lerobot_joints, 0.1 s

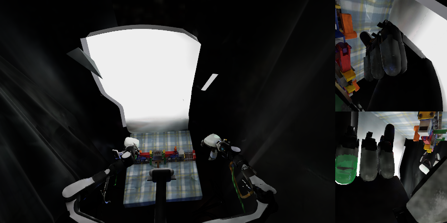R joints -33 -42 78 -61 27 10, 476 -294 121, -21 65 -73, -94 -33 -2, 85, tips 48 134 68, 58 22 76, 27 85 -6, 44 78 -15, 57 75 -29. L joints 12 -61 56 66 49 0, 485 210 117, 0 -26 -97, 100 3 -1, 54, tips 36 -113 74, 41 -36 82, 19 -77 4, 34 -75 -9, 48 -74 -22. Camera -47 -45 1183, 64 0 -77, -3 -100 -3
{"right_j1.pos": -32.6, "right_j2.pos": -41.7, "right_j3.pos": 78.1, "right_j4.pos": -61.4, "right_j5.pos": 26.8, "right_j6.pos": 10.4, "right_grip.pos": 90, "right_thumb_x.pos": 47.9, "right_thumb_y.pos": 133.8, "right_thumb_z.pos": 67.6, "right_index_x.pos": 57.7, "right_index_y.pos": 21.9, "right_index_z.pos": 75.9, "right_middle_x.pos": 27.3, "right_middle_y.pos": 84.9, "right_middle_z.pos": -5.9, "right_ring_x.pos": 44.1, "right_ring_y.pos": 78.3, "right_ring_z.pos": -15.1, "right_little_x.pos": 57.3, "right_little_y.pos": 75.4, "right_little_z.pos": -29.1, "left_j1.pos": 11.7, "left_j2.pos": -61.2, "left_j3.pos": 55.8, "left_j4.pos": 66.4, "left_j5.pos": 49.2, "left_j6.pos": 0.0, "left_grip.pos": 57, "left_thumb_x.pos": 35.9, "left_thumb_y.pos": -112.7, "left_thumb_z.pos": 74.4, "left_index_x.pos": 40.8, "left_index_y.pos": -35.5, "left_index_z.pos": 81.7, "left_middle_x.pos": 19.3, "left_middle_y.pos": -76.6, "left_middle_z.pos": 3.8, "left_ring_x.pos": 34.3, "left_ring_y.pos": -75.4, "left_ring_z.pos": -8.6, "left_little_x.pos": 48.1, "left_little_y.pos": -74.3, "left_little_z.pos": -22.3}

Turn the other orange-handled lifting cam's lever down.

{"right_j1.pos": -28.1, "right_j2.pos": -41.2, "right_j3.pos": 70.3, "right_j4.pos": -53.8, "right_j5.pos": 18.5, "right_j6.pos": 2.5, "right_grip.pos": 79, "right_thumb_x.pos": 48.7, "right_thumb_y.pos": 130.6, "right_thumb_z.pos": 67.7, "right_index_x.pos": 58.3, "right_index_y.pos": 25.1, "right_index_z.pos": 75.7, "right_middle_x.pos": 27.3, "right_middle_y.pos": 84.9, "right_middle_z.pos": -6.0, "right_ring_x.pos": 44.1, "right_ring_y.pos": 78.3, "right_ring_z.pos": -15.1, "right_little_x.pos": 57.2, "right_little_y.pos": 75.4, "right_little_z.pos": -29.1, "left_j1.pos": 8.7, "left_j2.pos": -70.3, "left_j3.pos": 57.0, "left_j4.pos": 67.1, "left_j5.pos": 59.4, "left_j6.pos": 3.6, "left_grip.pos": 46, "left_thumb_x.pos": 36.4, "left_thumb_y.pos": -109.6, "left_thumb_z.pos": 74.0, "left_index_x.pos": 41.1, "left_index_y.pos": -37.9, "left_index_z.pos": 81.1, "left_middle_x.pos": 19.3, "left_middle_y.pos": -76.6, "left_middle_z.pos": 3.7, "left_ring_x.pos": 34.3, "left_ring_y.pos": -75.4, "left_ring_z.pos": -8.7, "left_little_x.pos": 48.1, "left_little_y.pos": -74.3, "left_little_z.pos": -22.3}
